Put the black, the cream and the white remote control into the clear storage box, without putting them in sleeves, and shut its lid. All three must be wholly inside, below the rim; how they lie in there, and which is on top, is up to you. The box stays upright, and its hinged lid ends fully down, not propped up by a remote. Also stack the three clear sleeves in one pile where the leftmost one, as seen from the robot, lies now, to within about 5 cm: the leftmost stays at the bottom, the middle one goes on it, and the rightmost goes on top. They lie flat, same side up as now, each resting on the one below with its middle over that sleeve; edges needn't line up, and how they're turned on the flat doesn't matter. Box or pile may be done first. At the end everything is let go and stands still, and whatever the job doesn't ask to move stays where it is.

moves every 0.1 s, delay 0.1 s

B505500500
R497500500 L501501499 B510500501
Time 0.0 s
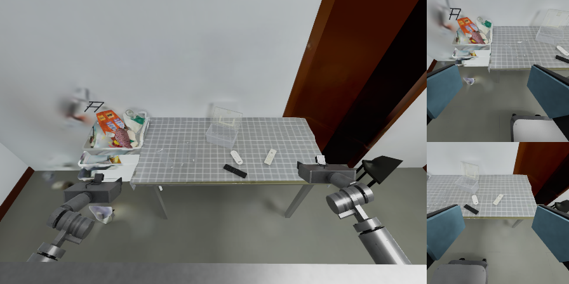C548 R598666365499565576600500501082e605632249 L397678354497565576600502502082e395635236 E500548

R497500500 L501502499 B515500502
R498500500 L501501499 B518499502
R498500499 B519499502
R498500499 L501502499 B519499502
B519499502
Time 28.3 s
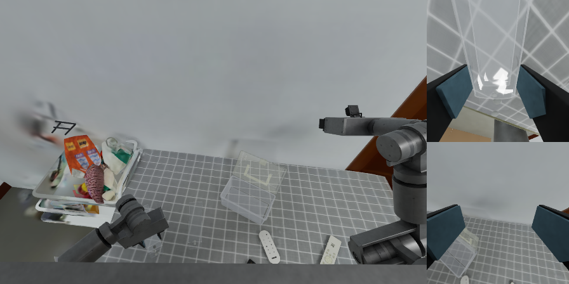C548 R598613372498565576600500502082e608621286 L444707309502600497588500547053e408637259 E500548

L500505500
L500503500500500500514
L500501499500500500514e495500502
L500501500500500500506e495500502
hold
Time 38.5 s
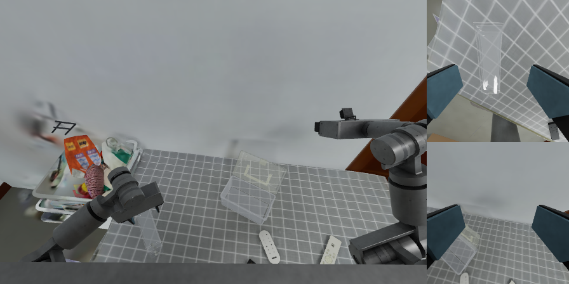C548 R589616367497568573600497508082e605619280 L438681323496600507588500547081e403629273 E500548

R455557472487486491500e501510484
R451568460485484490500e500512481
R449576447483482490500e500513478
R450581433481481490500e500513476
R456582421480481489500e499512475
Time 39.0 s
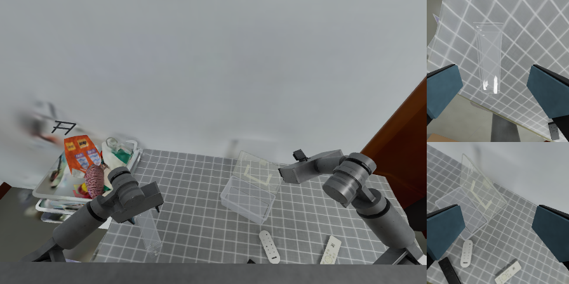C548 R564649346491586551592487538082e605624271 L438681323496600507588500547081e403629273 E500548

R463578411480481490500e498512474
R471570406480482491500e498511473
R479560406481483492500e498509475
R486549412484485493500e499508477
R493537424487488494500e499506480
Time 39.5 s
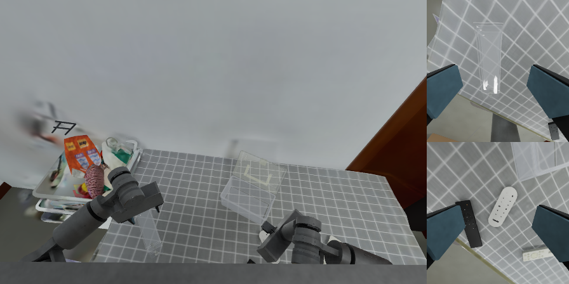C548 R546689293497599510569494572082e604630258 L438681323496600507588500547081e403629273 E500548

R497525442490491496500e500504485
R499514466494495498500e500502492
R500505488e500501497
hold
hold
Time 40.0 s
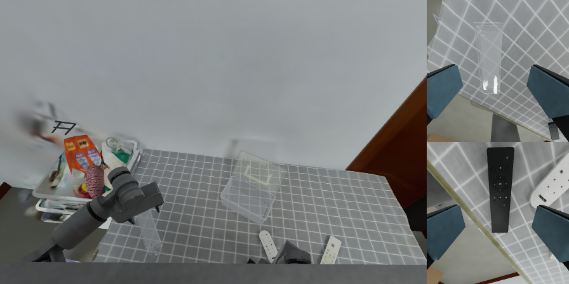C548 R545696276500600500562500578082e603631253 L438681323496600507588500547081e403629273 E500548

hold
hold
R500506501500499500479
R499512503500499500479
R499514503500500500492
R499513502e504496513
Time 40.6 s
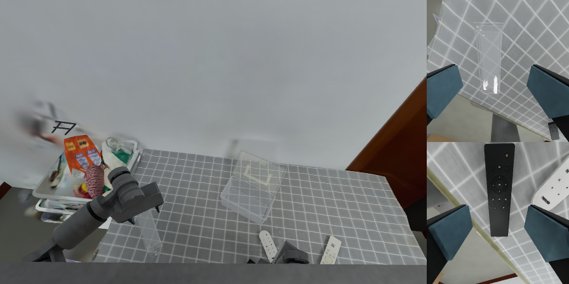C548 R545700277500600500562500578063e603631253 L438681323496600507588500547081e403629273 E500548

R500513503e505495516
R502511505
R500511501
R500513500
R500508500e502497509
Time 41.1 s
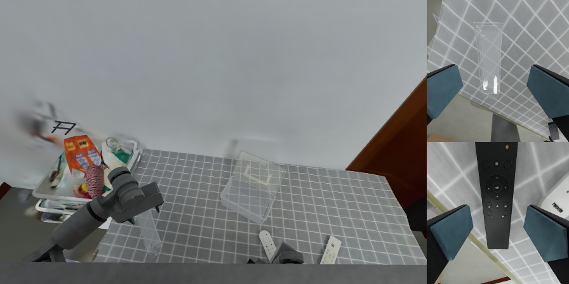C548 R545707278500600500563500578062e604630257 L438681323496600507588500547081e403629273 E500548

R500505500e502497511
R501506502
R501506500
R500506500
R500505500
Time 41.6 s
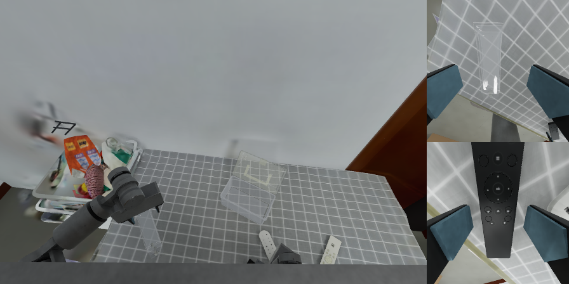C548 R545710278500600500562500578062e605629259 L438681323496600507588500547081e403629273 E500548

R500503500e501498507
R500501500500499500467e501498507
R501500502500499500467
R500501501500500500483
R500501500500500500492
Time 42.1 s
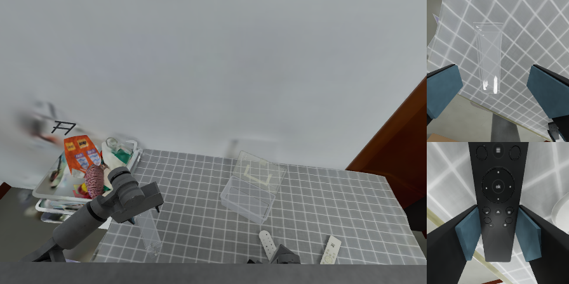C548 R545711278500600500562500579037e605629261 L438681324496600507588500547081e403629273 E500548

R500500500500500500492
R500500500500500500492
R500486500
R500471500
R497463514500508500490
R495459527500517500490
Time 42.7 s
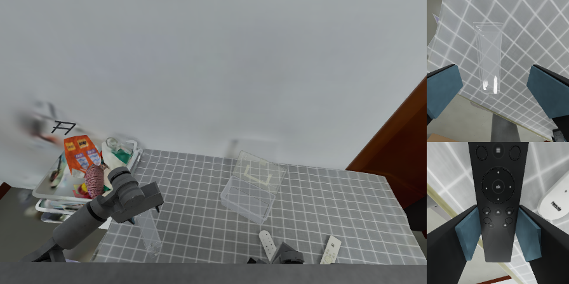C548 R546701280502600499566500575037e604628263 L438681324496600507588500547081e403629273 E500548

R494457531501519501490
R494457530501518501490
R493458530500518501490
R493458531500519501490
R494457531501519500490
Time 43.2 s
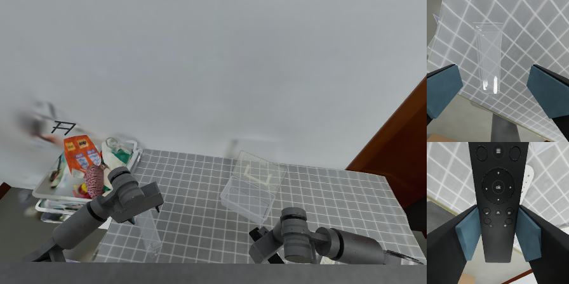C548 R543679295501600499587500549037e599624272 L438681323496600507588500547081e403629273 E500548

R494457530501518500490
R495476517500509501490
R497495504
hold
hold
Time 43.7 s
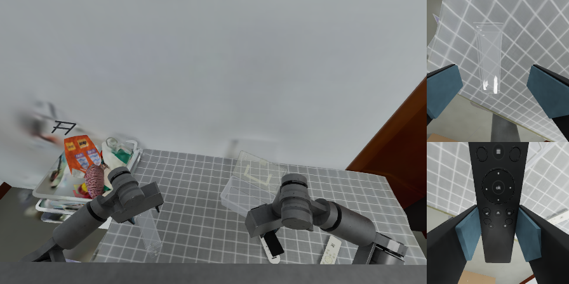C548 R541666304500600500595500531037e592620280 L438681323496600507588500547081e403629273 E500548

R500500501500501500490e500500500
R498502502500504500490e499500501
R496504503499507500490e497499502
R495506504499511499490e496497504
R494507506499514499490e495496506
R493508508498517499490e494495506
R492510509498520499490e493494507
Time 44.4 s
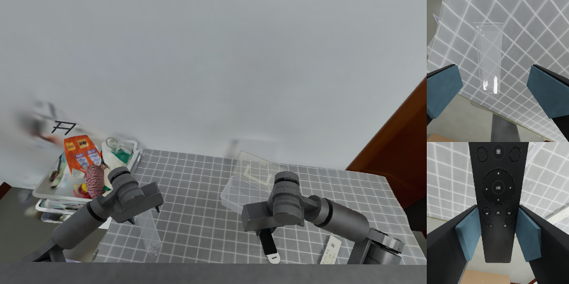C548 R538669307501600497600499508037e590618282 L438681323496600507588500547081e403629273 E500548

R491511510498522499490e493494508
R492511512498524498490e491493509
R492511513498526498490e490492509
R492512515499528498490e490491509
R493512516499530497490e490490510
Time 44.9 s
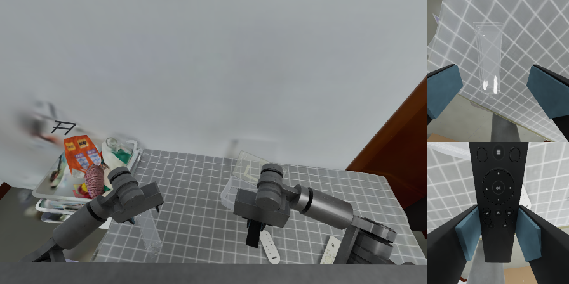C548 R534676314501600493591496459037e586614286 L438681323496600507588500547081e403629273 E500548

R494511517499531497490e489490510
R496511519500532497490e489490509
R497511520500533497490e490490508
R498510521500533497490e489489508
R499508522501532498490e490489508
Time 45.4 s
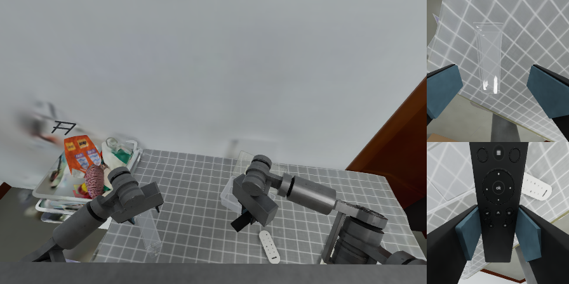C548 R532682324501600491548491413037e580609291 L438681323496600507588500547081e403629273 E500548

R500507523502532498490e491490507
R502506523502531498490e490489507
R503504522502530498490e491490506
R504503522503529498490e491490506
R503502521503526499490e492491505
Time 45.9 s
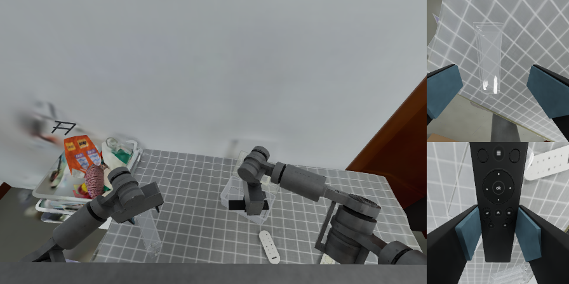C548 R533685336500600495490495401037e575603294 L438681323496600507588500547081e403629273 E500548

R504501520502524499490e492491504
R504501518502521499490e493492504
R504500516503518500490e496495503
R504499513502514500490e499497502
R503500508501510500490e498497501
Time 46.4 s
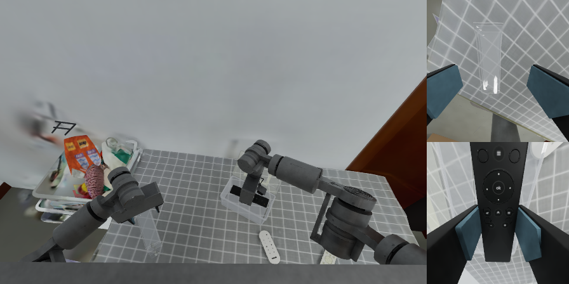C548 R535686344500600498456498410037e572599296 L438681323496600507588500547081e403629273 E500548

R501500505501506500490e500500500
Re501501500
hold
hold
hold
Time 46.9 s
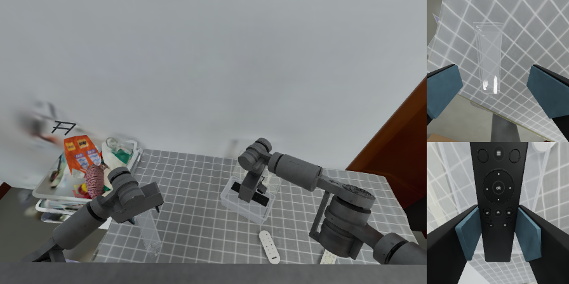C548 R536686346500600499449499414037e570598296 L438681323496600507588500547081e403629273 E500548

hold
R499505501
R497511502
R497508501
R499508500
R499512500
R499513499
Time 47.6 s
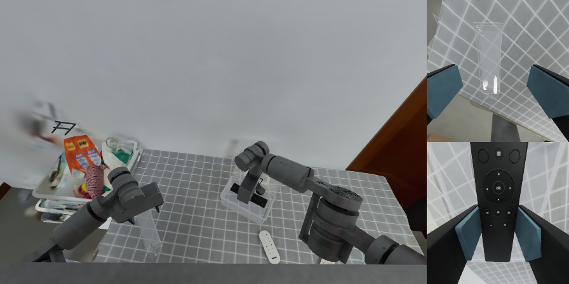C548 R535691347499600499449499414037e563597294 L437681323496600506588501547081e403630273 E500548

R500515500
R500515500
R500512500
R500512500 L500497500
R500513500 L500495500
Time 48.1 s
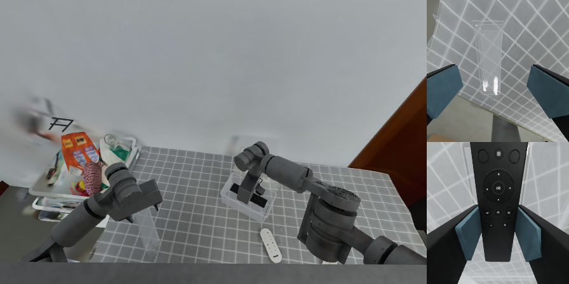C549 R537694347499600500450499413037e564600295 L440679322496600506588501548081e407632273 E500548

R500516500 L500497500
R500515500 L500496500
R500515500e503510503 L500495500
R500511500e501505502 L500494500
R505508503 L500495500
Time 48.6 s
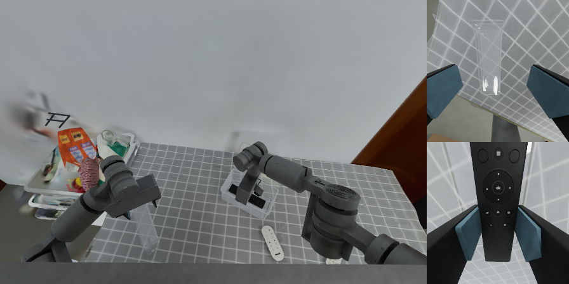C549 R535694347499600500451499413037e563599295 L439673322496600506588500548081e407631274 E500548

R500507500 L499494499
R500505501500500500514 L500495500
R500502500500500500511 L500495500
L500497500
Re504499503 L499498500
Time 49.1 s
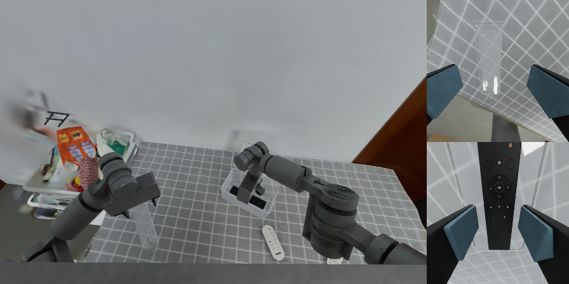C549 R539694351499600500449500414048e566599299 L442670327496600506588501547081e410630281 E500548

Re504499503
Re504499503
R500482500e538497519
R500463500e555492528
R505455501e542486522
